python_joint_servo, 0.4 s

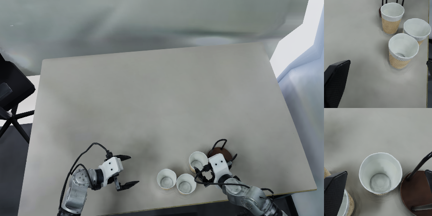R joints -31 -74 11 -31 101 49 -30, 311 -144 144, 75 33 -57, 40 -91 1, 81. L joints -49 74 -23 -2 -54 33 -65, 300 112 187, 23 -84 -49, -96 -27 1, 81. Camera 71 17 1042, 47 -3 -88, -9 -100 -2
right.servo_j([-0.534, -1.290, 0.186, -0.533, 1.759, 0.851, -0.529])
right.gripper.move(0.081)
left.servo_j([-0.862, 1.291, -0.403, -0.036, -0.936, 0.569, -1.138])
left.gripper.move(0.081)

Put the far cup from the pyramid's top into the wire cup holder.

right.servo_j([-0.547, -1.229, 0.176, -0.565, 1.777, 0.870, -0.618])
right.gripper.move(0.082)
left.gripper.move(0.082)
